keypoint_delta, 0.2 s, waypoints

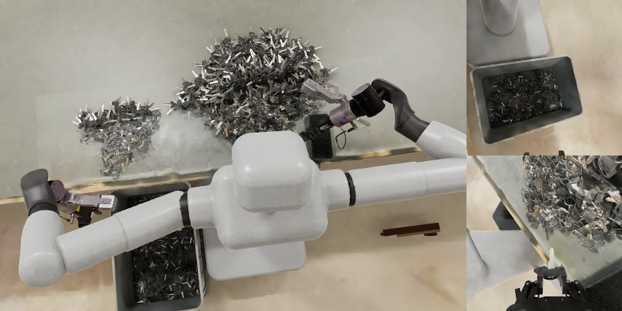R 231 1224 288, -59 78 -21, 49 55 67, 22. L -451 1288 21, 24 93 -29, -5 -28 -96, 41. Camera 1350, 0 98 18, 100 0 0

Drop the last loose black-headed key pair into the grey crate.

R475505497498496501483487489 L500500500500499496500501504
